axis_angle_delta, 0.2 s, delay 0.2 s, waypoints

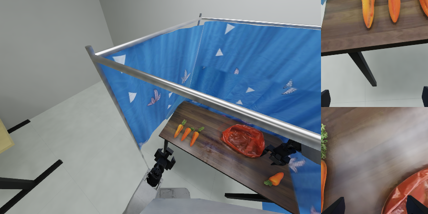R 320 -665 138, -19 16 -97, 86 50 -9, 59. L 360 11 128, 69 -39 -61, -57 -81 -12, 89. Base. Camera 158 62 864, 66 0 -75, 0 -100 0

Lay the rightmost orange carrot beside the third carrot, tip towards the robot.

right position: -4.9 -10.1 -0.4; rotation: -0.32 0.17 -0.93 5.6; gripper: 6.0
left position: 0.0 -0.1 0.1; rotation: -0.64 -0.76 -0.15 0.4
base: 0.0 0.0 0.0
